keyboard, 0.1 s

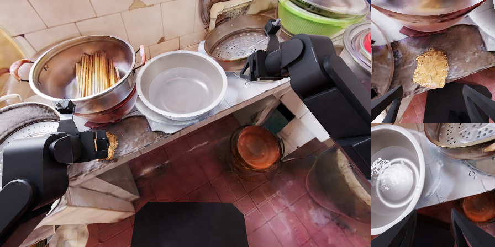R 195 353 378, -30 82 48, 95 21 22, 49. L -255 415 175, -6 88 47, 99 0 13, 84. Base. Camera 520, 0 86 50, 100 0 0

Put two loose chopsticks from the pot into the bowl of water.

L> d3 r17 w8 k1 e2 x10
